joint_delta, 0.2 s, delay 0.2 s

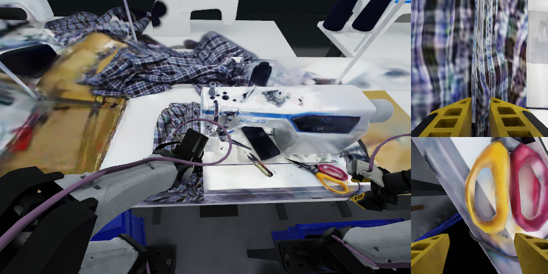R joints -57 97 59 -62 -16 -118, 169 -432 45, 14 28 -95, 86 -51 -2, 67. L joints -32 85 37 -14 -15 -35, 290 117 31, 53 -2 -85, 9 -99 8, 15. Camera 17 78 577, 57 -4 -82, -4 -100 3

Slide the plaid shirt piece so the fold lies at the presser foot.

R500500500500500500501 L462531544466502475485
